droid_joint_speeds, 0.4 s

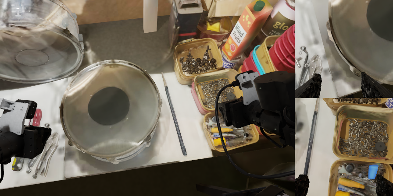R joints 21 73 78 -62 7 9, 300 -217 244, 55 8 -83, 16 -99 1, 74. L joints 12 76 85 -73 15 23, 295 328 251, 46 -17 -87, -27 -96 5, 49. Camera 149 53 750, 37 -5 -93, -14 -99 0

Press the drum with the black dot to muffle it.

[0.63, 0.44, -0.35, 1.03, 0.53, 0.31, 0.39, 0.03, 0.08, -0.31, 0.36, 0.38, 0.49, 0.86]
